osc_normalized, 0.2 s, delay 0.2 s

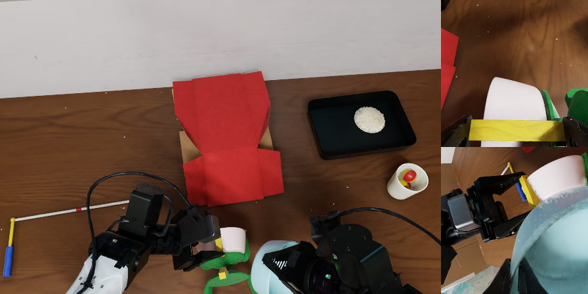R 177 -84 268, 43 65 -63, -35 -53 -78, 6. L 247 6 153, 5 -84 -54, -99 -11 7, 61. Camera 69 3 896, 47 -3 -88, -8 -100 -1

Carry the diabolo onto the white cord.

[0.000, 0.000, 0.000, 0.000, 0.000, 0.000, 1.00, 0.013, 0.043, -0.007, -0.033, 0.104, 0.188, -0.06]
